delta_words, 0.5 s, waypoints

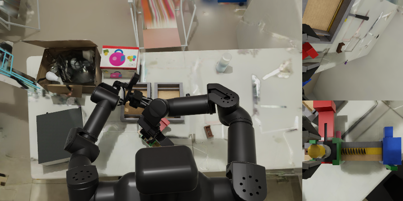R -23 1178 233, -1 100 1, -71 0 -71, 41. L -4 1156 374, 91 29 -30, -6 -62 -79, 40. Camera 1308, -1 94 33, 100 1 0

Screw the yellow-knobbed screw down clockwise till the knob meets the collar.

R down 10 near 2 tipaway 0 close 9 L down 1 tipaway 0 open 1
